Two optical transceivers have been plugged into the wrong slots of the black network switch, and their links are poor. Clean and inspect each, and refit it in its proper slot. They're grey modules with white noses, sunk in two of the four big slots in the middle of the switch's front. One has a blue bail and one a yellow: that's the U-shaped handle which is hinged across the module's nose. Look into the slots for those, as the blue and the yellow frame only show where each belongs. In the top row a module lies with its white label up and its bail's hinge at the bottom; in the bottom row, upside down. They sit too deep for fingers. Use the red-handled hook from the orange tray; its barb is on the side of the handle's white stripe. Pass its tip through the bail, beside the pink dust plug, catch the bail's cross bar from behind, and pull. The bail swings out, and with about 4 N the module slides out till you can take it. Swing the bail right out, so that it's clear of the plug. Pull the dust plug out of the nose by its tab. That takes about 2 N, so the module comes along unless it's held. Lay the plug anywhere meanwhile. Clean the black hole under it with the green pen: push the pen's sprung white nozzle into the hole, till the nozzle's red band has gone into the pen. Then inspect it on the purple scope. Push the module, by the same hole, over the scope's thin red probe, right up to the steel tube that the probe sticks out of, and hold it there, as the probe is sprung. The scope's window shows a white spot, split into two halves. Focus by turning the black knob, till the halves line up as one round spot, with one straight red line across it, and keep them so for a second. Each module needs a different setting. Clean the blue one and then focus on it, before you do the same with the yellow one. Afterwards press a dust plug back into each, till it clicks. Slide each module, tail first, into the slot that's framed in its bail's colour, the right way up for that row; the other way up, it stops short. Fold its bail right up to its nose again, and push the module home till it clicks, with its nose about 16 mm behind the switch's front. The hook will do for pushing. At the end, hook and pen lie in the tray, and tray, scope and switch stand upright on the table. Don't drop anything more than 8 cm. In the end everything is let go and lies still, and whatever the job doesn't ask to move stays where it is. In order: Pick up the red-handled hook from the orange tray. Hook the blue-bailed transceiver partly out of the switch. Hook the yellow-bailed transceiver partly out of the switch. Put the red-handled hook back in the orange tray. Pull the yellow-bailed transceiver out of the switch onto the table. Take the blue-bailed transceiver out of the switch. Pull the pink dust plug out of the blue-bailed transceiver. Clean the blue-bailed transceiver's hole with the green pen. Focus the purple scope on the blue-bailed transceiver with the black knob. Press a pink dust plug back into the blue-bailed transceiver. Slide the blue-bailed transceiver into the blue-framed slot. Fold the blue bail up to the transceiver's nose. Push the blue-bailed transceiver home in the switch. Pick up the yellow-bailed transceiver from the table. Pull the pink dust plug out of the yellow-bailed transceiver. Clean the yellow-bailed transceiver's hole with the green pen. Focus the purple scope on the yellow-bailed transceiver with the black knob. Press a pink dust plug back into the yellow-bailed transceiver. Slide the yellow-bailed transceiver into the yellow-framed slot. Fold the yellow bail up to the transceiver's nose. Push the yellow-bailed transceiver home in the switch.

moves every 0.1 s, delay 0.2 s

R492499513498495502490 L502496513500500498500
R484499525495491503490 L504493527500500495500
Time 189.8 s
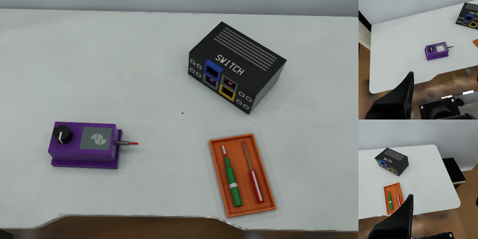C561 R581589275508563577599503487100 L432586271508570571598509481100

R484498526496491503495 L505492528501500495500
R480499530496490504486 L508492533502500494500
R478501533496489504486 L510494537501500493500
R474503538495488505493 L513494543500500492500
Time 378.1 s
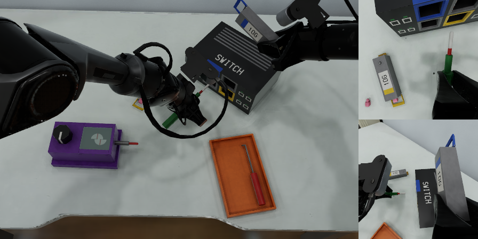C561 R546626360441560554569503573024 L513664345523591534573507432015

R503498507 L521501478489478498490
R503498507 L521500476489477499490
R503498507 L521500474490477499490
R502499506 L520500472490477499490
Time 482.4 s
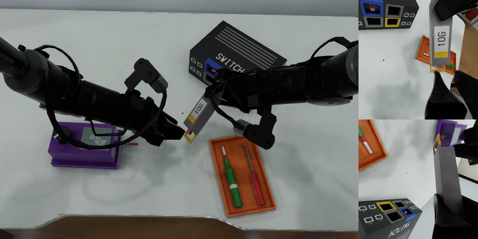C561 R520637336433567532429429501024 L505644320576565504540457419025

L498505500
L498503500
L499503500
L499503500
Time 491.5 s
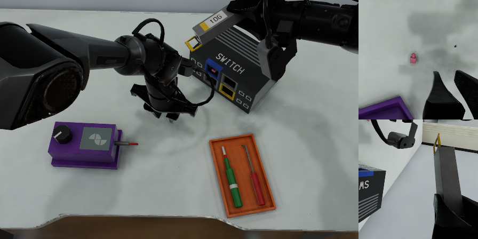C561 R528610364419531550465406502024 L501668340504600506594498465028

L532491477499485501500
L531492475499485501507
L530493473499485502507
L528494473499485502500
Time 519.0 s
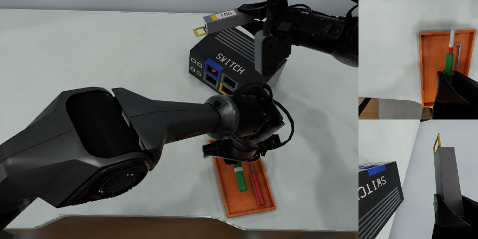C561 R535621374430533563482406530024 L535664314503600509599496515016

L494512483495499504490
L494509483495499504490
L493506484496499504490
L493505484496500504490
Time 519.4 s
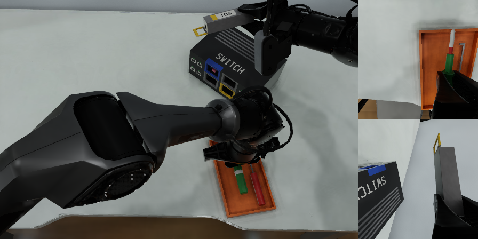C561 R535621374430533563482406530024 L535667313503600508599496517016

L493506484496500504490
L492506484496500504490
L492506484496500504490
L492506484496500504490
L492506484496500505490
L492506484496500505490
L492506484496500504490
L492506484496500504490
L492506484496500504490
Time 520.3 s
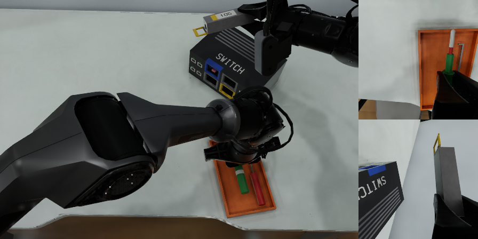C561 R535621374430533563482406530024 L536666313503600508598495517016

L491506483496500505490
L492505486496500505490
L493504489495500505490
L494503491496500505490
L492503491495500506490
L491504492495500506490
L490505493495500506490
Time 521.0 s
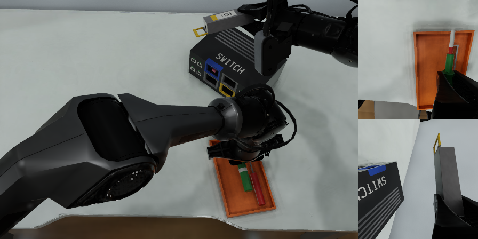C561 R535621374430533563482406530024 L538665315504600509598494517016

L489506491495500506490
L489506489495500505490
L488507487495500505490
L489507486495500505490
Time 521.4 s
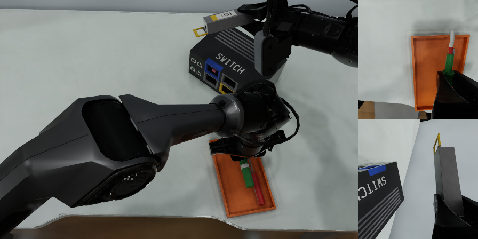C561 R535621374430533563482406530024 L538665316504600509598495517016

L489507486495501505490
L489507486496501505490
L489507487496500505490
L489507487496500505490
L488507486495500505490
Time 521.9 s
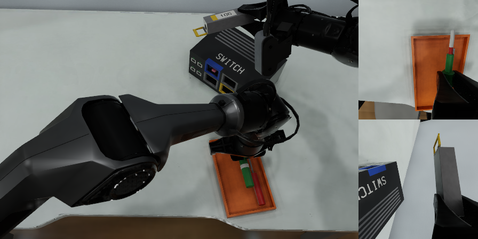C561 R535621374430533563482406530024 L538665316504600508598495517016

L488507487495500505490
L489507487496500505490
L489507487496500505490
L489507486496500505490
L489507486496500505490
L489507486496500505490
L491504489497501504490
L494501492498501503490
L499497497500502501490
L502494499501501500490
L501494498
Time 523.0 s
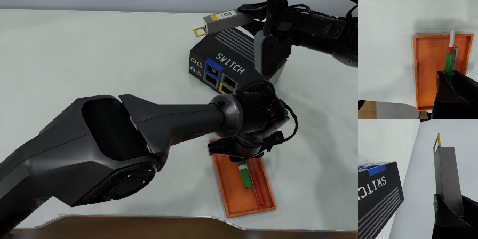C561 R535621374430533563482406530024 L537666316503600508598496517016

L500495498
L500496497
L500496497
L500496496
L499496496
L499496496
L499496496
L499496496
L499497496
L499497496
L499496496
L499496496
L497501491
L495504487499501502490
L495504487
L495505485498500503490
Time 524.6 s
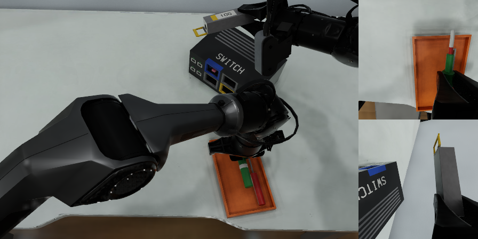C561 R535621374430533563483406530024 L537666316503600509598495517016

L495505485498500503490
L494505485499500503490
L495504487
L495504488
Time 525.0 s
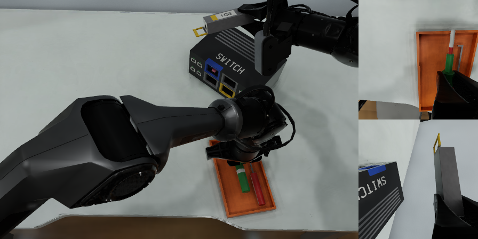C561 R535621374430533563483406530024 L535668313501600508598498517016

L496503489499500502490
L495503488
L495504487
L495503488
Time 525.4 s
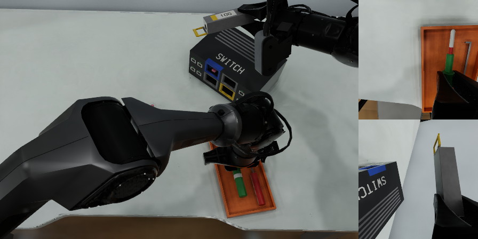C561 R535621374430533563483406530024 L535669312501600507598498518016

L497501490
L498499492
L499498493
L498498493
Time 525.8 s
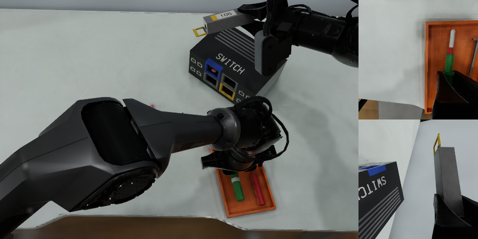C561 R535621374430533563483406530024 L534671311500600507598499518016

L498498492
L498498492
L498498492
L498498493
L498498493
L498498493
L499498493
L498498493
L498498493
L498503491499501502490
L497509489
L497512489
L497515490
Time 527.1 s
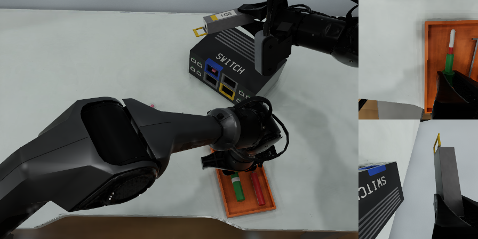C561 R535621374430533563483406530024 L534671311501600507598498518016

L495513490498500503490
L495510490498500503490
L497505491499500502516
L498503492499500502516
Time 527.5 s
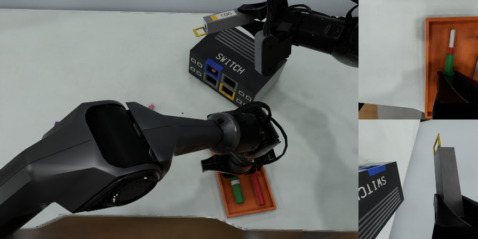C561 R535621374430533563483406530024 L534674310500600507598499517016

L498503493499500502513
L498502492
L497503492
L496503492
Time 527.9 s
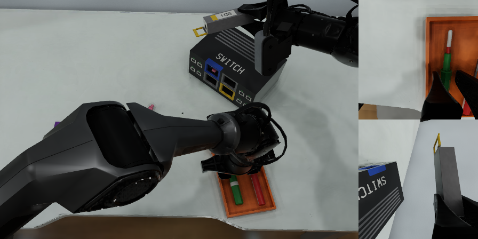C561 R535621374430533563483406530024 L534673310501600507598498518030

L496489491498501503500
L495476490498501503500
L486469499498506503500
L476468507497511504500
L473478508497512504500
L466487512496513505507
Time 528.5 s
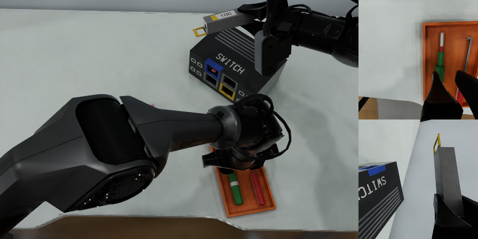C561 R535621374430533563483406530024 L534665312502600508599497513030

L461492514496515505507
L464493512496516504500
L463492512496517503505
L462491513497518502505
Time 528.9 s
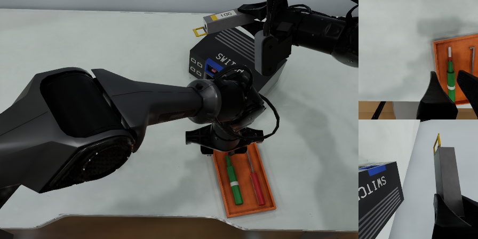C561 R535621374430533563483406530024 L521661319499600505600502496037

L465491511497517501500
L463491511497518501500
L462491509497518501500
L464492507497517502500
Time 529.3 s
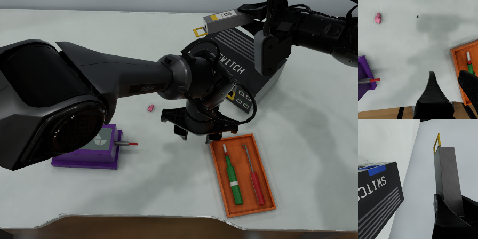C561 R535621374430533563483406530024 L512658325499600504598502479040

R492508494495500502490 L462492505497517501508
R484516488491501504490 L460492504497518501508
R482519486490502504490 L464493502498517501505
R479526482487503504490 L464493501498517501500
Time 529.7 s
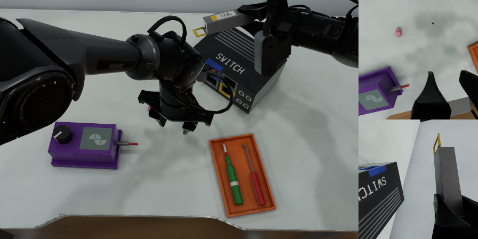C561 R533622372429534562485407534024 L498655330499600502591502458047

R480533479484504504490 L463492500498517501500
R481538478483505503490 L463493499497517501500
R483541475482505502490 L462493497497517500500
R484541474482505501490 L462493495497518500500
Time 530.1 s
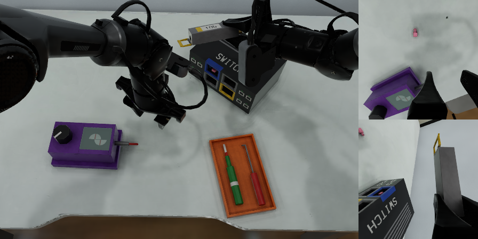C561 R526628366429537560491411544024 L488653332499600502583502444047

R485540473482505500490 L463493493498517500500
R487540471482505499490 L464494492498517500500
R488540469482506499490 L464494491498517500500
R489540467482506498490 L464494490498517500500
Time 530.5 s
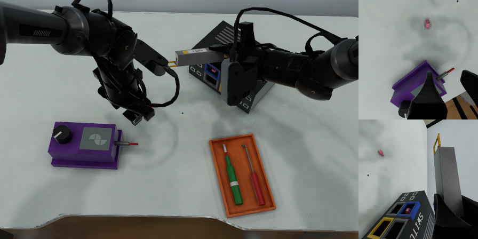C561 R520637358430545556495419559024 L476650333499600501571501429047

R491540466482506498490 L465496488498517500500
R493540464482505497490 L465499486498517500500
R495540463482505496490 L466501485498517500500
R497539462483505495490 L466504483498517501500
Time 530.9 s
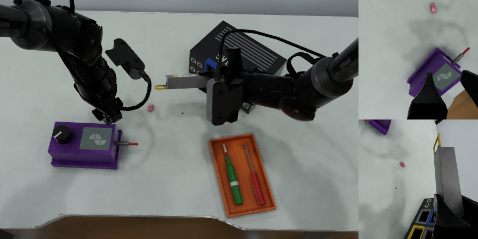C561 R515648347434555551499432573024 L463648332500600501554501416047

R499538460483505495490 L467506483498517501500
R501538460483505494490 L468508482498517500500
R503536460484505494490 L470508481498517500500
R504533462485505493490 L475507482498514500500
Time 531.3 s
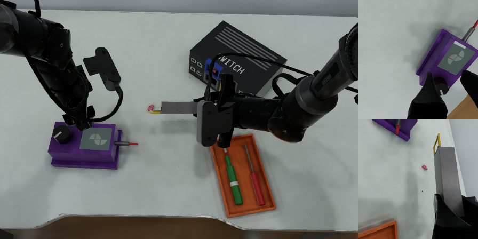C561 R514657335438564545502444583024 L452650329499600501537501407047

R505529467487504494490 L480506483498511500500
R505525472489504494490 L485505485498509500500
R505521478491503495490 L490504486498506500500
R500516484493501496490 L495502488498504500500
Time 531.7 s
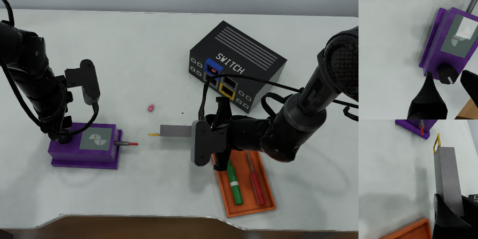C561 R513662327442571541504452588024 L445651327499600501526501403047

R496513488495500496490 L498501489
R494512490496500497490 L499501490
R494510493497500497490 L500501490
R494509496497500498490 L500501490
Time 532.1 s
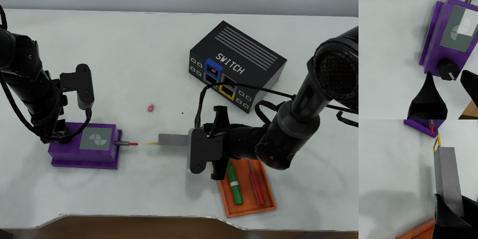C561 R512664323444573539504456590024 L444652326499600501522502403047

R493509496497500498490 L500501490
R493509496497500497490 L500501490
R495509496497500497490 L500501490
R498509497498500497490 L500501490
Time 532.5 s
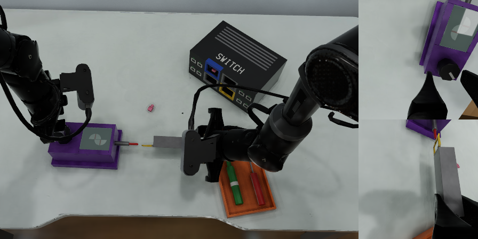C561 R509665323444574538504457590024 L444652326499600502522502403047

R501508497498500498490 L500501490
R502508497 L500501491
R502508497 L500500494
R502508497 L500500496
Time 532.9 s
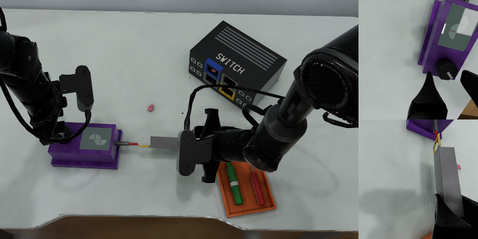C561 R508665323445574538505457590024 L444652325499600500522500403047

R501507497 L500500497
R501506498 L500500497
R500504499 L500500498
R500503499 L500500498
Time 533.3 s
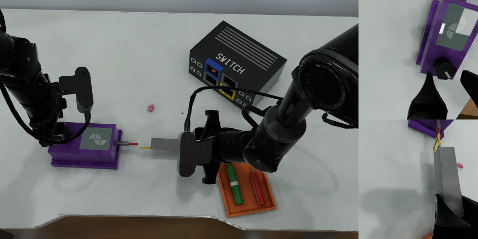C561 R509666322445575538504458591024 L444652324499600500522500403047

R500502499
R500502499
R500502499
R500502499
R500502499
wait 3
